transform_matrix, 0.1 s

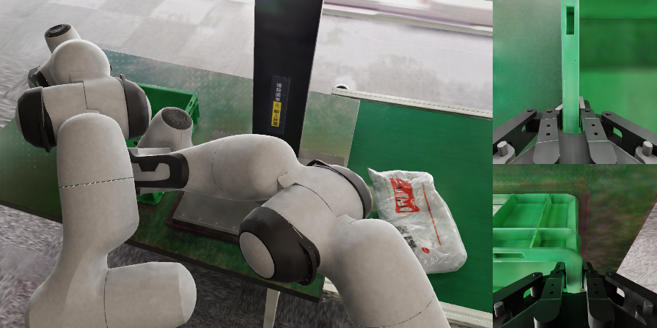R 370 494 98, -5 51 -86, -100 -9 0, 16. L 589 742 93, 13 0 -99, 9 -100 1, 7. Camera -134 -19 939, 61 22 -76, 34 -94 0
right matrix: 0.075 -0.996 -0.048 0.370 -0.854 -0.089 0.513 0.494 -0.515 0.002 -0.857 0.098; gripper: 0.016
left matrix: 0.987 0.089 0.134 0.589 0.089 -0.996 0.004 0.742 0.134 0.008 -0.991 0.093; gripper: 0.007

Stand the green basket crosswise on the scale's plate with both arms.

right matrix: 0.073 -0.996 -0.048 0.370 -0.854 -0.087 0.512 0.493 -0.514 0.003 -0.858 0.102; gripper: 0.001
left matrix: 0.987 0.088 0.134 0.590 0.088 -0.996 0.011 0.744 0.134 0.001 -0.991 0.099; gripper: 0.000
